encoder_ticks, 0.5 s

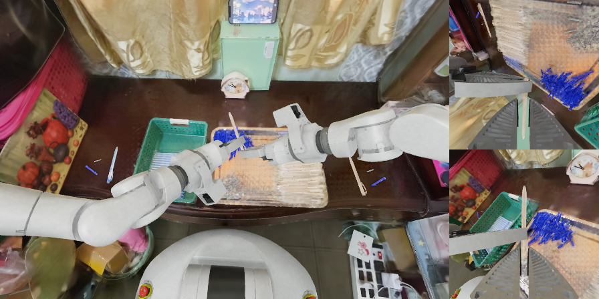R joints 39 -59 -109 -102 108 -35 6, 534 -35 138, 22 65 -73, 57 -69 -45, 13. L joints -45 50 138 -131 42 41 -15, 558 -12 161, 68 -52 -52, 2 72 -70, 22. Camera 241 -4 722, 46 5 -89, 6 -100 -2
2492,1372,805,888,3279,1651,2113,13,1537,2612,3622,559,2527,2518,1875,22

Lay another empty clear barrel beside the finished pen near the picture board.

2491,1372,806,888,3281,1652,2113,10,1544,2602,3616,570,2522,2518,1877,16
